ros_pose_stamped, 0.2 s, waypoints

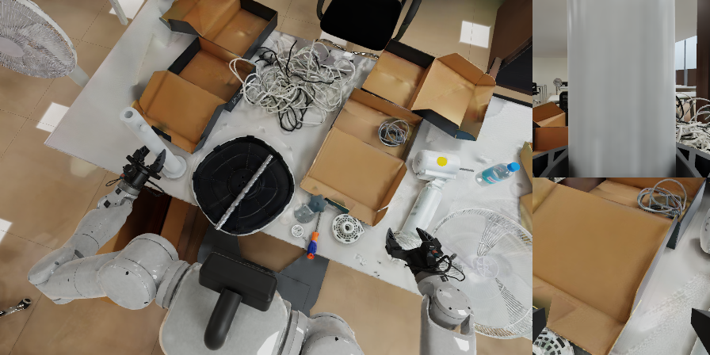R 363 -413 221, 77 32 -56, 38 -92 0, 89. L 342 488 202, 97 -20 15, -20 -98 0, 52. Camera 100 -35 1120, 29 12 -95, 37 -93 0
right_pose: {position: {x: 0.3627, y: -0.4134, z: 0.2207}, orientation: {x: -0.867, y: -0.171, z: -0.460, w: 0.091}}
right_gripper: {position: 0.0893}
left_pose: {position: {x: 0.3422, y: 0.4877, z: 0.2020}, orientation: {x: 0.648, y: -0.065, z: 0.755, w: 0.077}}
left_gripper: {position: 0.0519}

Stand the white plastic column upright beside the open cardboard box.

left_pose: {position: {x: 0.3430, y: 0.4897, z: 0.2044}, orientation: {x: 0.648, y: -0.061, z: 0.755, w: 0.072}}
left_gripper: {position: 0.0107}
